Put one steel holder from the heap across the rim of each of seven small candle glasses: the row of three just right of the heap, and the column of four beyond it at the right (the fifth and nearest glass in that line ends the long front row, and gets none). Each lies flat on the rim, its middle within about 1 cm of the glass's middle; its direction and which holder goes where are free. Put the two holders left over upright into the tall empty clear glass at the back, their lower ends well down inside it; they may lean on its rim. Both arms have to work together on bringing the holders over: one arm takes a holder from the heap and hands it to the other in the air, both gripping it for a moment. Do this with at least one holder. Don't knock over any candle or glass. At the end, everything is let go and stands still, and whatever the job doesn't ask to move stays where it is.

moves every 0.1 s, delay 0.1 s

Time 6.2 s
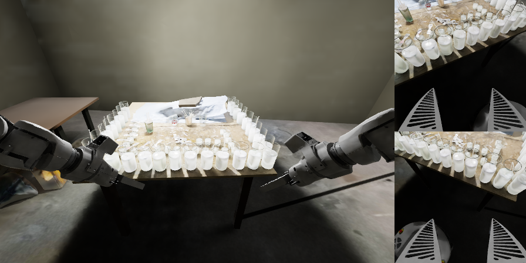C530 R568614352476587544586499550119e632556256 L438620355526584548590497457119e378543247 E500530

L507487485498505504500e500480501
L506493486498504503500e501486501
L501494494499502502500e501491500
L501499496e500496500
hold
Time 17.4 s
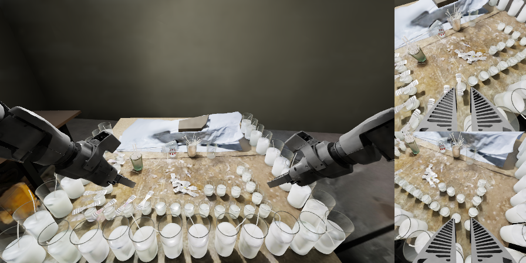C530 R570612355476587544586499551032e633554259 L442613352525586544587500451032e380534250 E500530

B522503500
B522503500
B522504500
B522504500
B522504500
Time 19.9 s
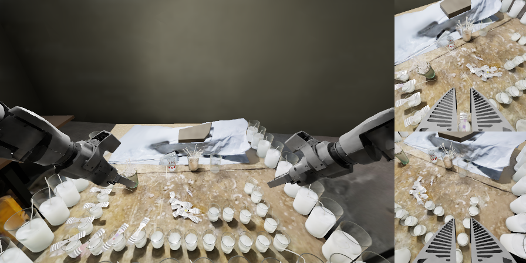C531 R567614351476587544587499550032e630556254 L439615349526586544587500450032e376536248 E500530

B512502500
B508502500
hold
hold
hold
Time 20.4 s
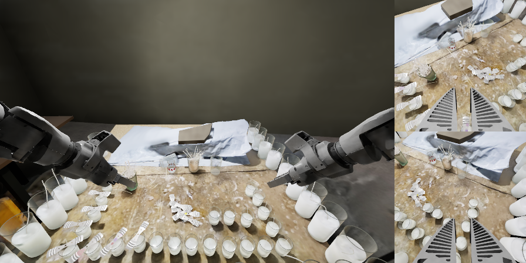C530 R569611353476587544586499551032e632554258 L441612350525586544587500451032e379534249 E500530

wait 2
R499501501e499503500
R498504503500501502500e498507500
R496507506500502504500e497511501
R493513509499502505500e496515503
R488517512499502506500e494518507
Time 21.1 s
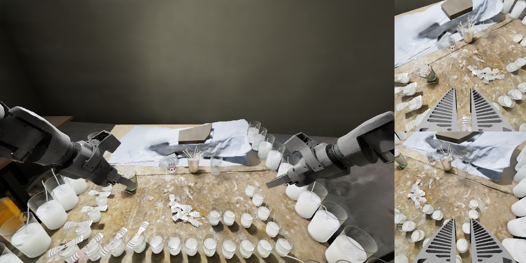C530 R568615354474586543587502550032e631557258 L441612350525586544587500451032e379534249 E500530

R483514518500501507500e491521510
R476518519499500508500e489523514
R469518522499499509500e486524517
R461517523500498509500e483524520
R453517522500497508500e480523523
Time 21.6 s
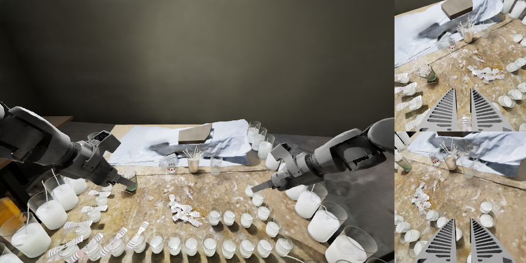C530 R556628360463585538586515549032e625568264 L441612350525586544587500451032e379534249 E500530

R446518519500494507500e478521527
R440515519501492506500e475518530
R435514515501490505500e473514532
R434512512501488503500e472510534
R435511509502487501500e471505535
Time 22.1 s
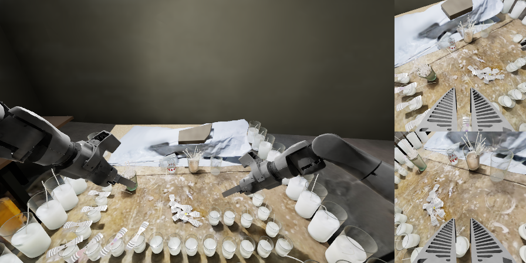C530 R525643364451582528575524562032e612578278 L441612350525586544587500451032e379534249 E500530

R437508507504486499500e472501534
R442508503504485498500e473498532
R448507502505485497500e474494531
R456507501506486495500e476492528
R464507501506487494500e478490526
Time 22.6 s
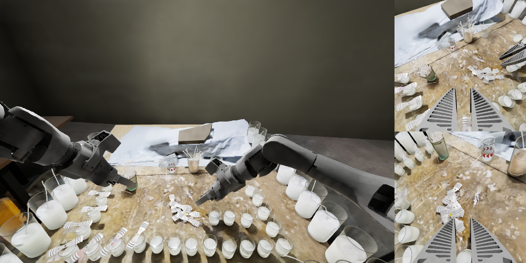C530 R500652362450584519559517579032e600578292 L441612350525586544587500451032e379534249 E500530

R472506501505487494500e480489523
R479504503505489495500e484489519
R484503503505491496500e488491514
R489502503504494497500e491493511
R493500503502497498500e494495507
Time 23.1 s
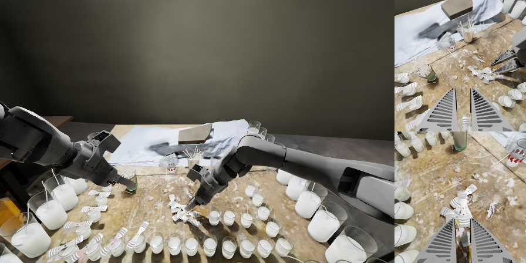C530 R490657360455588516543506590032e592574301 L441612350525586544587500451032e379534249 E500530

R497499504e497498504
R499499503
hold
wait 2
R500506501501499499500
R500512502
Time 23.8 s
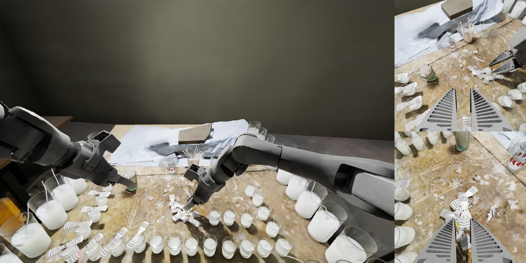C530 R489658360456588517542504591032e590573302 L441612350525586544587500451032e379534249 E500530

R498514502500500499500
R498512502
R498509499
R498507498e500497502
R499505498e501496503
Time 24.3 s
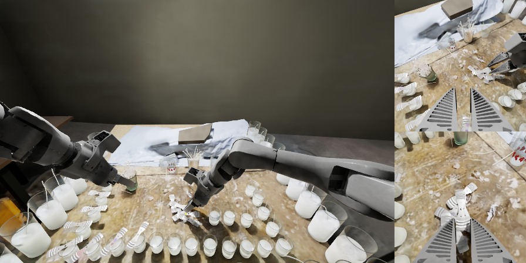C530 R489663361458589517541502591032e589574302 L441612350525586544587500451032e379534249 E500530

R499500503
hold
R499502500
R499502500
R499502499
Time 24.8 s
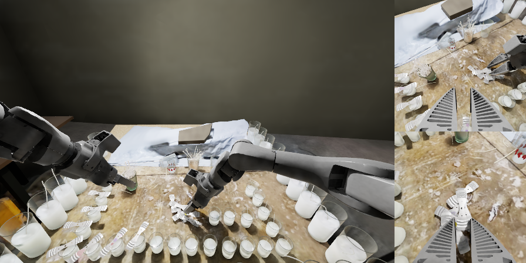C530 R488664361458589517541502591032e589573303 L441612350525586544587500451032e379534249 E500530

R499502499
R499502499
R499502499500500500495
R499501499500500500495
R500501500500500500495
R500501500500500500495
R500501500500500500495
